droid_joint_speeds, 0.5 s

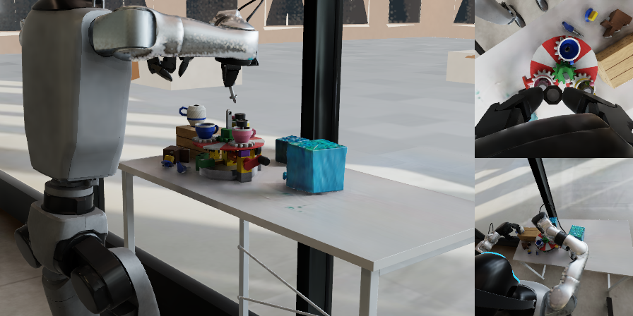R joints -84 -32 66 10 -14 21 28, 356 16 212, -10 9 -99, 57 82 2, 22, tips -25 64 124, -24 92 117, -53 38 50. L joints -35 77 -32 -4 -16 1 -8, 326 166 209, -7 -60 -80, 85 -45 27, 16, tips 20 71 120, 21 91 122, 50 39 48. Camera -589 -1060 372, 65 72 -22, 74 -67 1

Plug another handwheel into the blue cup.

[0.03, 0.47, 0.02, 0.60, 0.16, -0.28, 0.03, 1.00, 0.000, 0.000, 0.000, 0.000, 0.000, 0.000, 0.000, 0.000, 0.000, 0.00, 0.00, 0.00, 0.00, 0.00, 0.00, 0.00, 0.76, 0.000, 0.000, 0.000, 0.000, 0.000, 0.000, 0.000, 0.000, 0.000]
